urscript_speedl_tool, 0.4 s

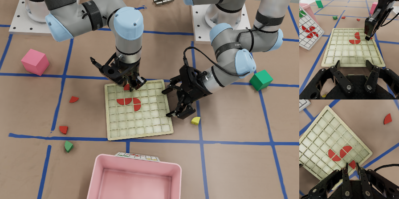R -23 799 512, 0 100 0, -80 0 60, 32. L 108 807 445, -70 71 -9, -13 0 99, 89. Camera 817, 6 87 50, 100 -7 0

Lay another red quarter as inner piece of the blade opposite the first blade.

speedl(in_tool([0.000, -0.001, 0.002, 0.00, 0.00, 0.00]), a=5) # right
rq_move(166) # right
speedl(in_tool([0.000, 0.000, 0.000, 0.00, 0.00, 0.00]), a=5) # left
rq_move(0) # left
